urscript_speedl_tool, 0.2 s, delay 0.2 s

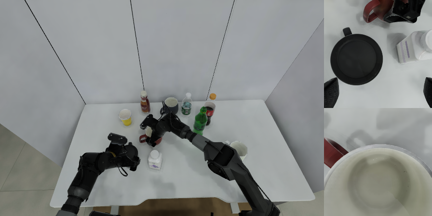R -57 784 442, -32 92 20, 51 -1 86, 93. L -161 683 280, 26 88 41, 93 -11 -34, 99. Camera 844, -2 78 63, 100 2 0

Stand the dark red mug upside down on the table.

speedl(in_tool([0.037, 0.003, -0.099, 0.00, 0.04, -0.02]), a=5) # right
rq_move(51) # right
speedl(in_tool([0.000, 0.000, 0.000, 0.00, 0.00, 0.00]), a=5) # left
rq_move(0) # left
